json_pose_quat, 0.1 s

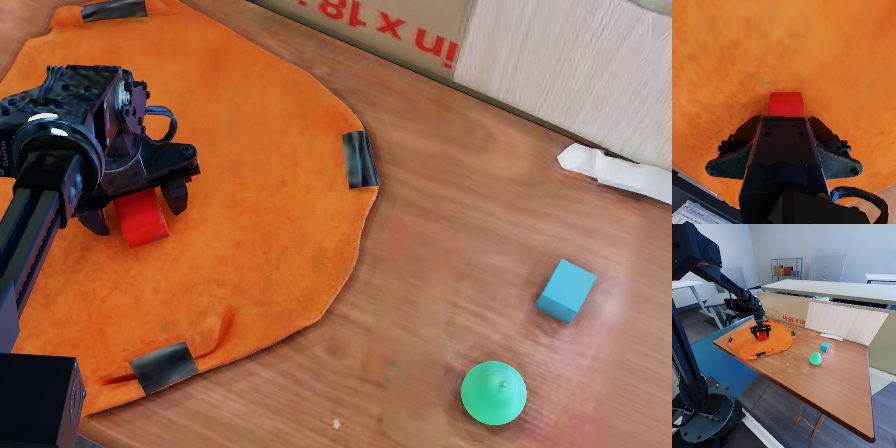R 292 123 17, -2 0 -100, 71 -70 -1, 46. Camera 99 -131 743, 31 16 -94, 45 -89 0
{"arm": {"position": [0.292, 0.123, 0.017], "rotation": [0.005, -0.922, -0.388, 0.007], "gripper": 0.046}}

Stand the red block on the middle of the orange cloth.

{"arm": {"position": [0.296, 0.117, 0.049], "rotation": [0.005, -0.929, -0.370, 0.001], "gripper": 0.047}}
